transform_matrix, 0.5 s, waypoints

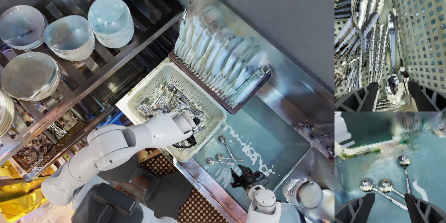R 352 -427 182, 38 45 -81, 77 -64 0, 41. L 389 -122 259, 6 -21 -98, -46 -87 16, 39. Camera 233 -88 1367, 19 9 -98, 45 -89 0
right matrix: 0.514 0.769 0.379 0.352 0.621 -0.639 0.454 -0.427 0.592 0.002 -0.806 0.182; gripper: 0.041
left matrix: 0.887 -0.458 0.056 0.389 -0.439 -0.875 -0.206 -0.122 0.144 0.158 -0.977 0.259; gripper: 0.039

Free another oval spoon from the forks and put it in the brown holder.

right gripper: 0.040
left matrix: 0.886 -0.461 0.053 0.383 -0.443 -0.874 -0.200 -0.121 0.138 0.153 -0.978 0.259; gripper: 0.040
